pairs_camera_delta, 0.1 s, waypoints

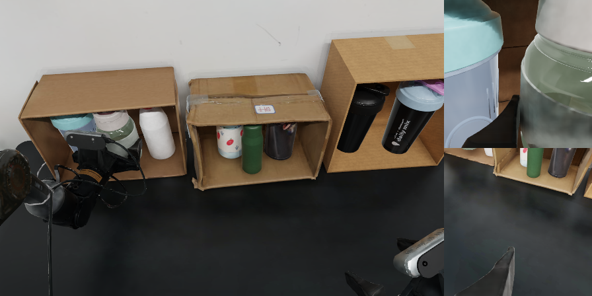R 232 169 497, -38 -13 92, 87 -37 31, 98. L -235 -13 780, 18 -56 81, 98 11 -14, 85. Camera 635, -3 -68 -73

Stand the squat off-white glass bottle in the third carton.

R: position x=+0 y=+0 z=+0 rotation rx=+0.1 ry=+0.0 rz=+0.0 | L: position x=+1 y=+2 z=+9 rotation rx=-1.8 ry=+0.0 rz=+0.5 grip=-17
